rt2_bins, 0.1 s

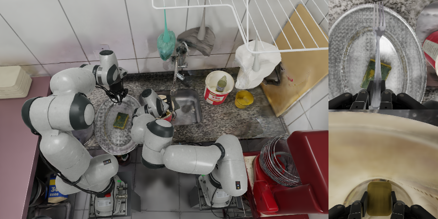R 488 -60 44, 5 -34 -94, -100 -7 -2, 41. L 483 235 291, -19 1 -98, 5 -100 -2, 17. Camera -194 -17 1358, 48 -2 -87, -6 -100 -1

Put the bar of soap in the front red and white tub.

0 128 127 126 127 128 128 250 128 128 128 128 128 128 254
